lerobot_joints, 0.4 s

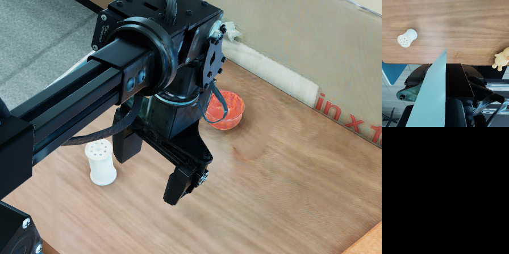R joints 12 -3 24 7 80 11, 229 68 131, -22 8 -97, -3 -100 -8, 50. Camera 9 -161 596, 47 40 -79, 64 -76 0
{"j1.pos": 12.4, "j2.pos": -2.6, "j3.pos": 23.9, "j4.pos": 7.4, "j5.pos": 79.9, "j6.pos": 11.3, "grip.pos": 100}

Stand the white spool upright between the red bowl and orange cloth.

{"j1.pos": 22.8, "j2.pos": 0.4, "j3.pos": 23.5, "j4.pos": 6.7, "j5.pos": 73.1, "j6.pos": 20.7, "grip.pos": 100}
